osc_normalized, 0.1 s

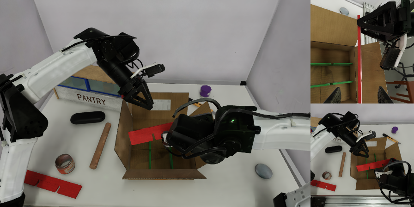R 207 -144 244, 85 -4 -53, -52 -27 -81, 43. L 245 2 289, -37 -71 -60, -87 5 49, 49. Camera -183 -18 678, 74 0 -67, 2 -100 2

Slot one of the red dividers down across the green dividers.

[0.000, 0.000, 0.000, 0.000, 0.000, 0.000, 0.31, -0.007, -0.024, -0.012, 0.000, 0.001, -0.009, -0.06]
